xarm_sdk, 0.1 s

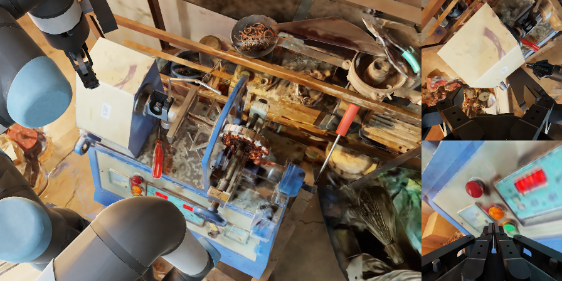R 154 211 -98, 67 53 -52, 6 -73 -68, 1. L 328 317 305, -2 3 -100, -65 -76 -1, 85. Camera 79 -69 971, 30 14 -94, 41 -91 -1
right.set_servo_cartesian([154.0, 210.7, -97.8, -127.4, -31.7, -30.1])
right.set_gripper_position(12)
left.set_servo_cartesian([327.8, 317.0, 305.3, -179.6, 2.1, -40.4])
left.set_gripper_position(850)

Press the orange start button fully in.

right.set_servo_cartesian([144.6, 202.1, -86.5, -127.9, -30.3, -27.9])
right.set_gripper_position(412)
